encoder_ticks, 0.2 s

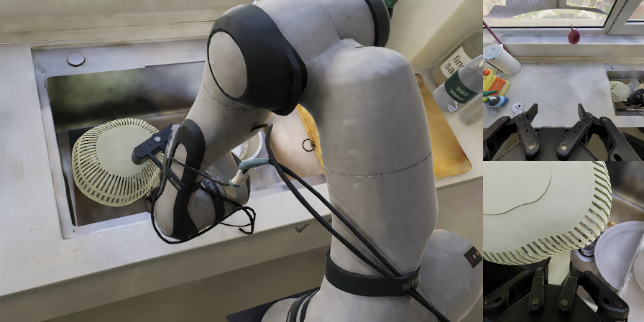R joints 14 51 1 -142 -2 200 -11, 401 -227 64, 13 7 -99, 45 -89 0, 48. L joints 7 -63 5 -163 -2 128 11, 351 404 614, 48 -1 -88, -1 -100 1, 89. Camera 4 -8 1073, 37 -37 -85, -31 -92 26
2204,2625,2063,435,2022,4328,1926,48,2130,1332,2100,196,2027,3501,2171,89

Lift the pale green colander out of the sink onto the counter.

2205,2610,2064,424,2022,4319,1927,8,2130,1332,2100,196,2027,3501,2171,89
